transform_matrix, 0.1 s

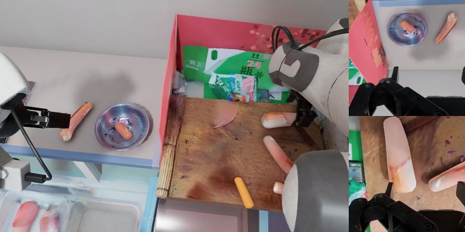R 613 -292 159, 0 2 -100, -99 -11 0, 87. L 349 297 413, 48 -3 -88, 1 100 -3, 87. Camera 112 0 882, 51 8 -85, 16 -99 0
right matrix: 0.110 -0.994 0.000 0.613 -0.994 -0.110 0.018 -0.292 -0.018 -0.002 -1.000 0.159; gripper: 0.087
left matrix: -0.878 0.007 0.479 0.349 -0.009 0.999 -0.032 0.297 -0.479 -0.033 -0.877 0.413; gripper: 0.087

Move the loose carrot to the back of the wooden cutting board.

right matrix: 0.196 -0.981 -0.002 0.636 -0.980 -0.196 0.016 -0.294 -0.016 -0.001 -1.000 0.147; gripper: 0.088
